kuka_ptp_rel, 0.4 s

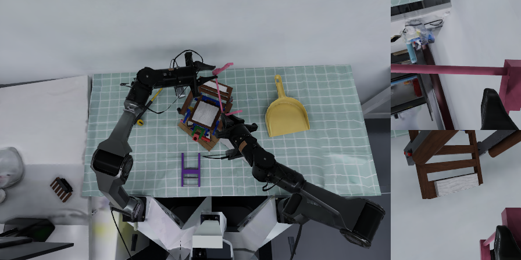R joints 56 66 -48 -68 29 -80, 285 -62 293, 81 41 -42, -27 90 34, 14. L joints -17 107 -102 -68 56 -84, 422 -17 346, 29 -90 -34, 94 18 30, 25. Camera 0 -11 1062, 30 6 -95, 1 -100 -6

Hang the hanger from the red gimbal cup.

R: PTP_REL {A1 0.00, A2 0.00, A3 0.00, A4 0.00, A5 -0.01, A6 -0.41}
R: GRIP(0.0)
L: PTP_REL {A1 1.75, A2 -1.55, A3 0.95, A4 -0.12, A5 1.82, A6 0.18}
L: GRIP(26.7)
